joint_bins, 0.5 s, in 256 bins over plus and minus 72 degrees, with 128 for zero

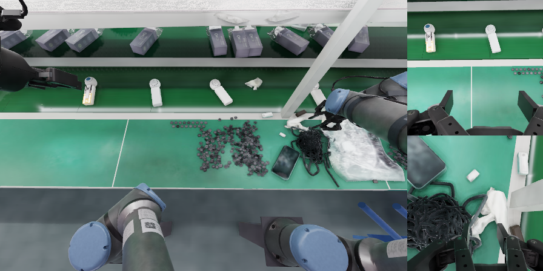R joints -108 -105 -115 -52 113 -123, 470 -492 86, 10 37 -92, 96 19 18, 40. L joints -45 -53 -111 -85 70 41, 371 360 431, 49 1 -87, -1 -100 -1, 88. Camera 73 -8 761, 44 2 -90, 1 -100 -1

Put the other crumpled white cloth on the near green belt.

124 118 141 121 137 118 116 128 128 128 128 128 128 255
